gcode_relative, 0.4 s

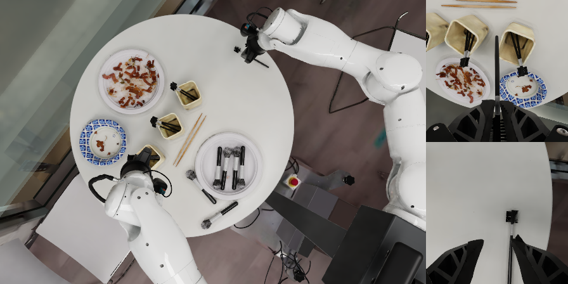R 552 -439 100, 34 4 -94, 3 -100 -3, 29. L 651 84 292, 38 -22 -90, 0 97 -24, 4. Camera 457 -30 1112, 3 -5 -100, -87 -49 0

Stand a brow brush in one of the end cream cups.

T1 G91 G1 X-1.6 Y-9.7 Z-5.9 A-1.1 B1.7 C-1.6 S29.6
T2 G91 G1 X13.0 Y9.2 Z10.3 A3.7 B-2.8 C-5.6 S0.0
